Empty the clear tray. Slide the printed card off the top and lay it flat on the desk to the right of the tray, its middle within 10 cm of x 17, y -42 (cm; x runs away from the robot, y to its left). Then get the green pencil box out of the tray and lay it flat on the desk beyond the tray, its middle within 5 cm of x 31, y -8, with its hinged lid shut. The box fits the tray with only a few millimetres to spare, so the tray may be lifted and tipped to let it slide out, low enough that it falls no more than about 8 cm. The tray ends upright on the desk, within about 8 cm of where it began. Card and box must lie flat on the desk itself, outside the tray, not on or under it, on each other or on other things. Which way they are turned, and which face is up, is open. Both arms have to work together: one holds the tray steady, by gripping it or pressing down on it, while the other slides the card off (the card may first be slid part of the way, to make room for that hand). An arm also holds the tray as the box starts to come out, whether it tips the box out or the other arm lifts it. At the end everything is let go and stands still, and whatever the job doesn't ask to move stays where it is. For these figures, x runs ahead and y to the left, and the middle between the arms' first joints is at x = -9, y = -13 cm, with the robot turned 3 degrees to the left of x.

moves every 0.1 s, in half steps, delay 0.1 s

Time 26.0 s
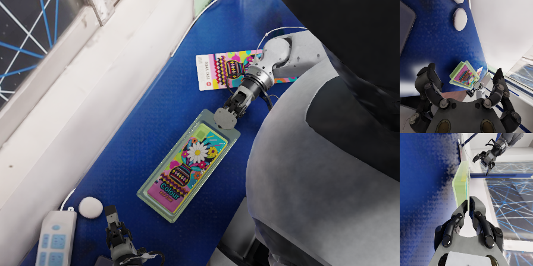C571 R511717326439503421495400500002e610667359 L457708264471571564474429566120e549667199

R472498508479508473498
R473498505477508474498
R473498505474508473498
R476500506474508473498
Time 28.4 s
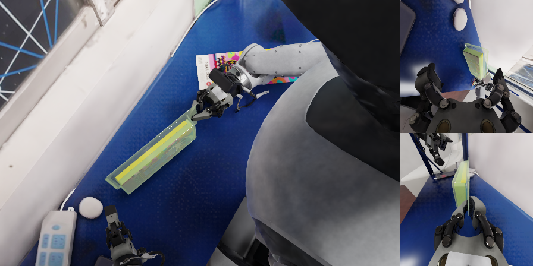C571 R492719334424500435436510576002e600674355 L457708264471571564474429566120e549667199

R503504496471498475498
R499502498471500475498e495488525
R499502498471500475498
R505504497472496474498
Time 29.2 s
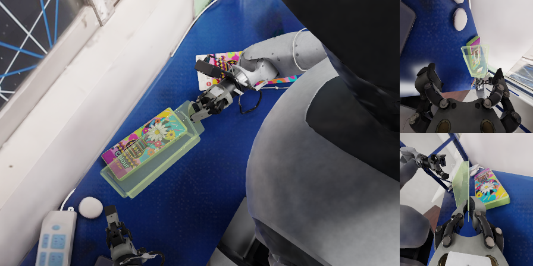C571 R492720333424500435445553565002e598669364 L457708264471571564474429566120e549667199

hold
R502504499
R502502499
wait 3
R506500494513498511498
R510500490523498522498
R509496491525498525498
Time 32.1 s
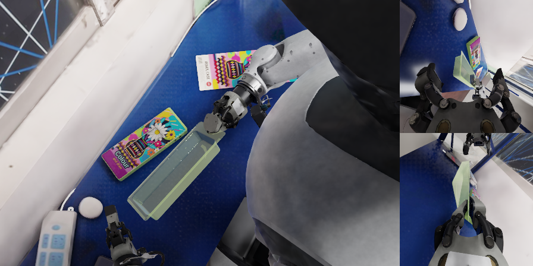C571 R505716321434502425454420538002e604662370 L457708264471571564474429566120e549667199

R513500486524494528498
R515500485524494528498
R515500485524494528498
R515500485523494526498
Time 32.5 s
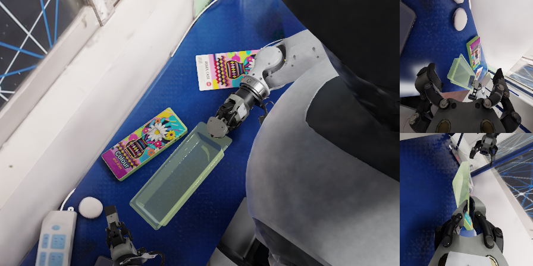C571 R507716319437503422471406520002e605662370 L457708264471571564474429566120e549667199

R514502488521494527498
R510502490519494524498
R508504494518496520498
R504504495517498518498
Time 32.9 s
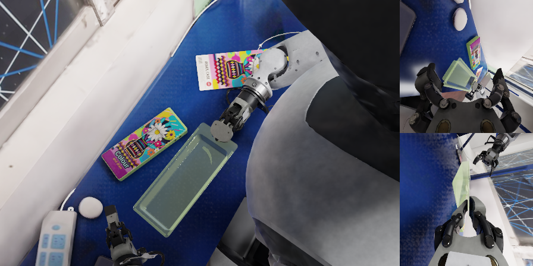C571 R510717317439504420486401506002e606662370 L457708264471571564474429566120e549667199

R501508497515498515498
R499508498511500508498
R496510502506500503498
R498508501505500502498
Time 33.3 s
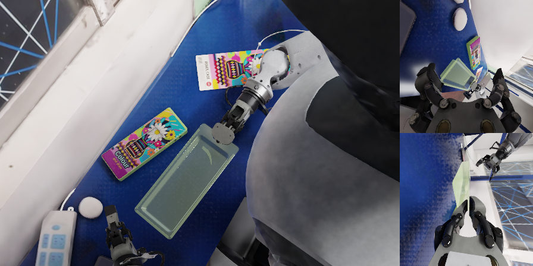C571 R510719316440507420494400496002e606662370 L457708264471571564474429566120e549667199

R498510501506500503498
R497510499506500503498
R497508499
hold
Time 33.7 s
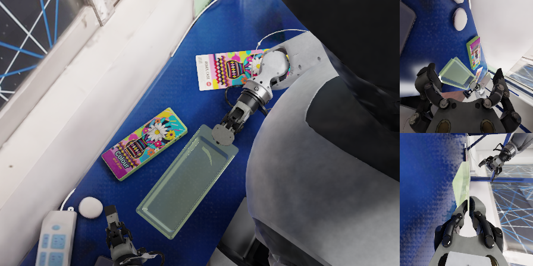C571 R510721316440510420496400491002e606662369 L457708264471571564474429566120e549667199

hold
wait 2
R498502501502500499540
R500506500505500497540
R500508500506500494540
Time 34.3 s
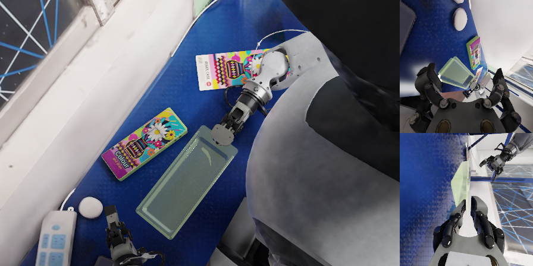C571 R510722316440511421495401490020e606662369 L457708264471571564474429566120e549667199

R502508499506500494535
R503508501504500495522
R502508499504500495510
R521504523
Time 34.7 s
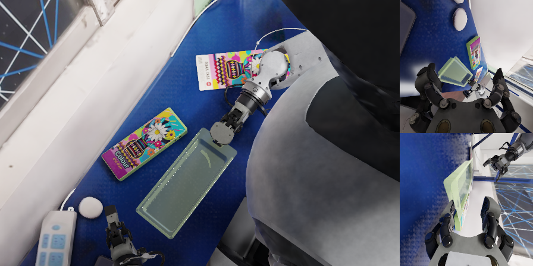C571 R510724317440516421491401486064e607661371 L457708264471571564474429566120e549667199

R540500545
R544500558
R538498554504500498500
R529474550508500494524
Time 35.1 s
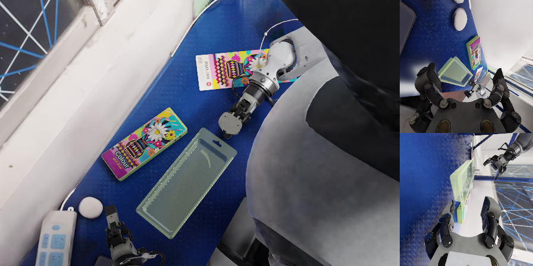C571 R516722324441516421492401486064e609656374 L457708264471571564474429566120e549667199

R522454550511500492524
R516424546513498491540
R512412544514498488534
R507442526511498494523
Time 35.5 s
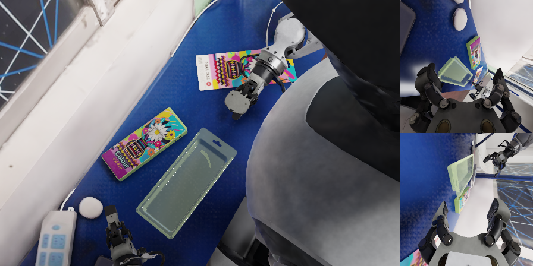C571 R519712333442525423485403479104e613644381 L457708264471571564474429566120e549667199

R506482508506498499507
R505502497
hold
hold
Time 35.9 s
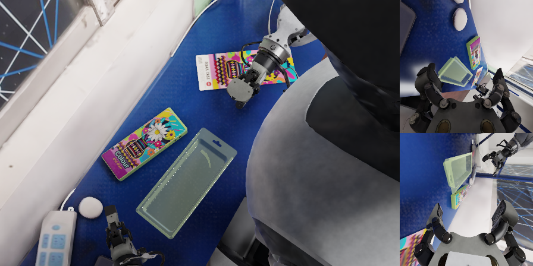C571 R520707336442529423485404476119e614637384 L457708264471571564474429566120e549667199

hold
hold
hold
hold
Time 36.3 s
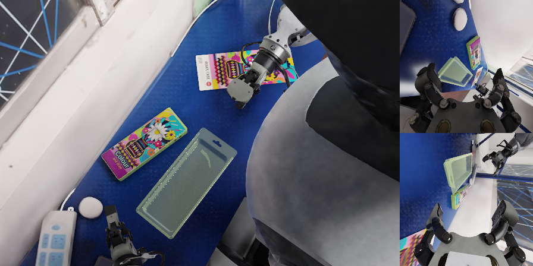C571 R520707335443529423484404476119e615637384 L457708264471571564474429566120e549667199

hold
hold
hold
hold
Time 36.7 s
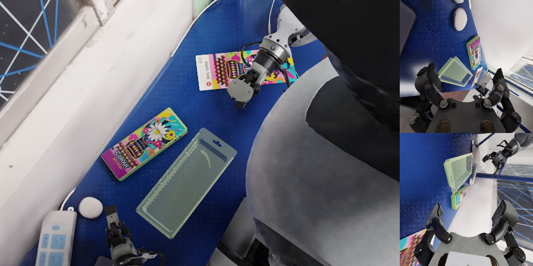C571 R520707335443529423484404476119e615637384 L457708264471571564474429566120e549667199

hold
hold
hold
hold
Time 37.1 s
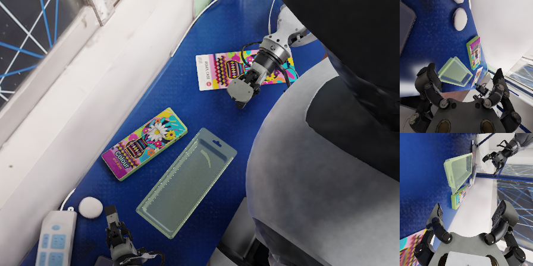C571 R520707335443529423484404476119e615637384 L457708264471571564474429566120e549667199

done
